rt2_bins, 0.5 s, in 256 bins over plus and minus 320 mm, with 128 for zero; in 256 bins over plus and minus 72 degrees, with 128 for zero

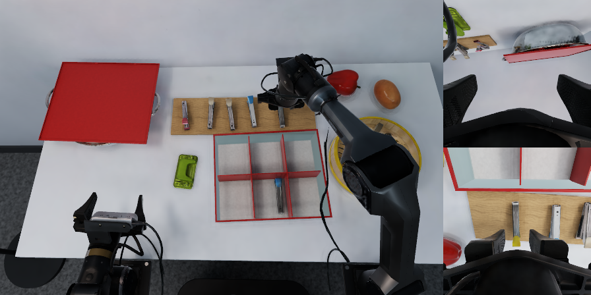R 450 -103 95, 21 -1 -98, -6 100 -2, 38. L 173 299 145, 93 3 -37, 2 99 12, 100. Camera 10 15 854, 38 6 -92, 2 -100 -5

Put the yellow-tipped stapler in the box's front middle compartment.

0 129 128 122 128 128 128 156 128 128 128 128 128 128 0
